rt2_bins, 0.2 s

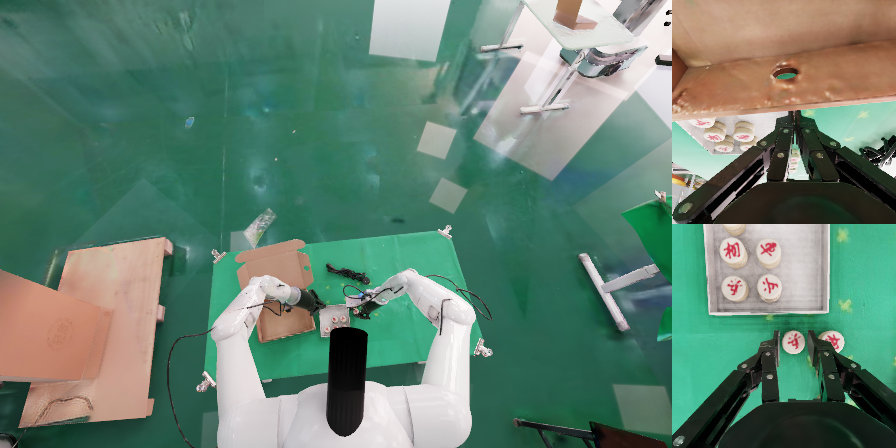R 375 -88 27, -1 38 -93, 100 1 0, 32. L 410 56 25, 1 -45 -89, 100 2 0, 2. Camera 55 0 1442, 48 -2 -88, -7 -100 -2

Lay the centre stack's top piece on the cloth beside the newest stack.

0 128 129 134 128 128 128 178 128 128 128 128 128 128 255
